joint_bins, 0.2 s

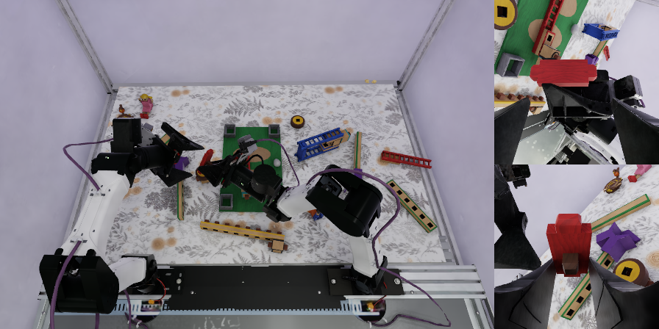R joints 54 114 49 72 -1 38, 290 141 158, 57 82 11, 69 -39 -61, 34. L joints -2 68 57 -39 35 -59, 281 173 206, 52 -58 -62, 44 -44 78, 90. Camera -169 11 944, 51 1 -86, 1 -100 -1

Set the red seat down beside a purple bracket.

128 128 128 127 128 128 0 128 128 128 128 128 128 254
